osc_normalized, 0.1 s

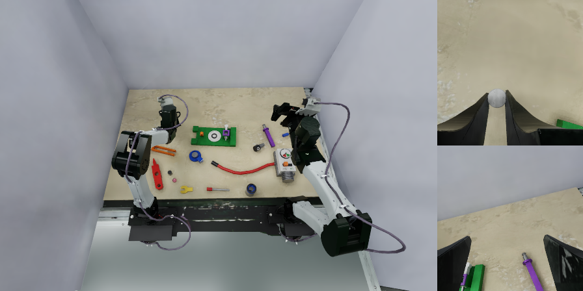R 365 -268 308, 100 -2 -1, -2 -96 -28, 88. L 490 252 75, 86 17 -47, 21 -98 3, 19. Camera -163 8 966, 48 0 -88, -1 -100 -1

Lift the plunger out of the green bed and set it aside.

[0.000, 0.000, 0.000, 0.000, 0.000, 0.000, -1.00, 0.001, 0.000, -0.009, 0.000, 0.000, 0.000, 0.85]
